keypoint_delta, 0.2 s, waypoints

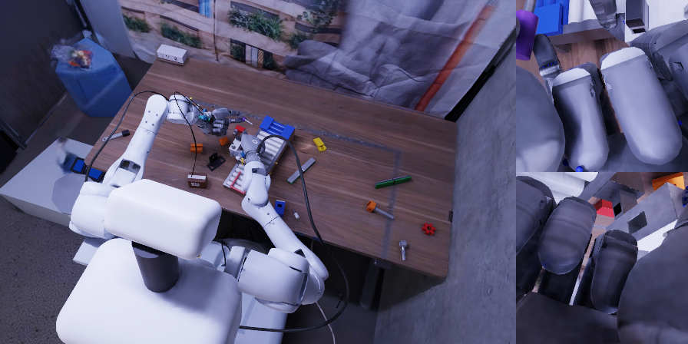R -82 1130 791, -37 86 35, -50 13 -85, 59, tips -56 -130 242, -55 -205 242, -19 -135 144, 4 -133 146, 21 -137 140. L -68 1056 878, 99 10 -6, -10 99 5, 11, tips -76 156 213, -77 177 215, -35 142 114, -14 142 110, 7 145 107. Camera 1221, 0 86 51, 100 0 0

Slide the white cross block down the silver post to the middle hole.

R500505500479506461523494536t500500500i500500500m500500500 L500500500501489500499512501t500500500i500500500m500500500
